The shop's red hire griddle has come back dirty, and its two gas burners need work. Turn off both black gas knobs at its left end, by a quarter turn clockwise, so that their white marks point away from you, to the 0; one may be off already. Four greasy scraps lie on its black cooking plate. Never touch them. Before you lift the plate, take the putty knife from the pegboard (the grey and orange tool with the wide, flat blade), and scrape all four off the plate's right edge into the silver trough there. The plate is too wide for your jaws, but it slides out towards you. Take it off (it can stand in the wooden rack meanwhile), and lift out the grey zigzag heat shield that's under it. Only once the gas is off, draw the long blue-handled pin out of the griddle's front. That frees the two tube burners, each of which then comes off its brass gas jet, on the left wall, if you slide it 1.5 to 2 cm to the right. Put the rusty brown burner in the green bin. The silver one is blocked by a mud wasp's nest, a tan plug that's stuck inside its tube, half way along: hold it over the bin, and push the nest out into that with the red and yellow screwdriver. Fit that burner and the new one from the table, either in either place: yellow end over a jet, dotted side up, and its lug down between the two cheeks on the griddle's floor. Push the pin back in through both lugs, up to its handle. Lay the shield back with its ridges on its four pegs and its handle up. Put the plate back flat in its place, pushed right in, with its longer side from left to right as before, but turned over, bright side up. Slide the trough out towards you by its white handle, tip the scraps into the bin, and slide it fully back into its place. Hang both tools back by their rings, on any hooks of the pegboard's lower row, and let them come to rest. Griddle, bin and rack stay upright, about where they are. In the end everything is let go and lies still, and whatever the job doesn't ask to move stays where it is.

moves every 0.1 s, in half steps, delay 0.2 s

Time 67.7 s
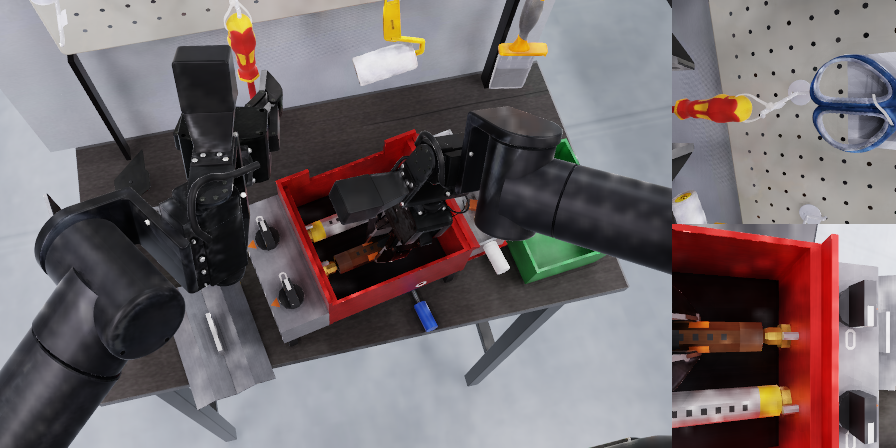C568 R518721329465593484460501592024e596635289 L477654352497537593600501503054e429645234

R498428501
R497424503
R504422507502504500490
R514422510504508501490
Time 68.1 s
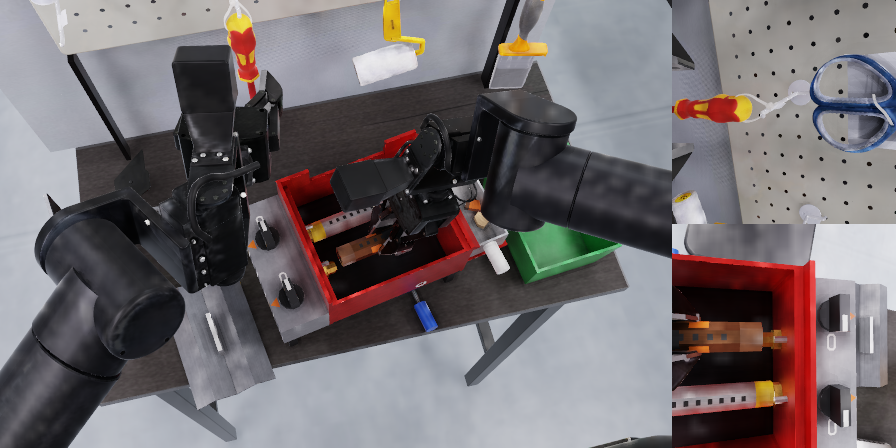C568 R518710329466593484460501592024e600631290 L477654352497537593600501503054e430645234

R514432510504510501490
R528458513504520501490 L499510527
R539478516506528500490 L498522555
R538492514504522499490 L500518549
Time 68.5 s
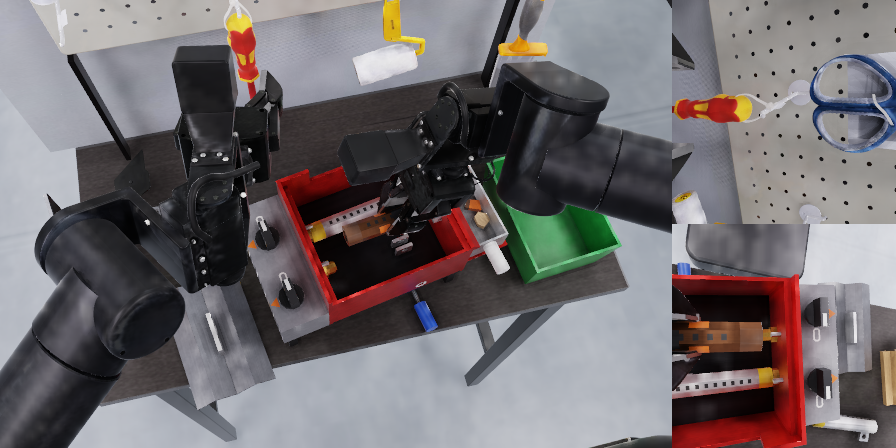C568 R521697330465593488466500594024e606627290 L477654353497537593600501503054e430645235

R537498509504524499490e524514479 L502516548
R547498516507534498490e527516474 L500520556
R556500516507538498490 L499520553
R556498516506536500490 L501516546
